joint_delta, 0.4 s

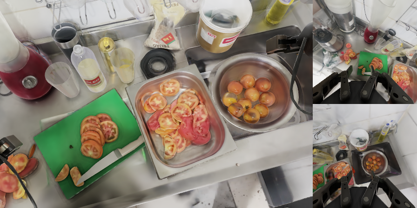R joints -6 -39 5 -153 2 137 9, 443 -321 358, 39 -5 -92, -22 -98 -4, 67. L joints 10 -58 -4 -166 -3 132 -20, 358 352 346, 41 7 -91, 45 -88 14, 66. Camera 202 58 870, 34 -9 -94, -25 -97 0

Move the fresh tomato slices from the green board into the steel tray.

R493632588585506506653499 L531555439484462553366499
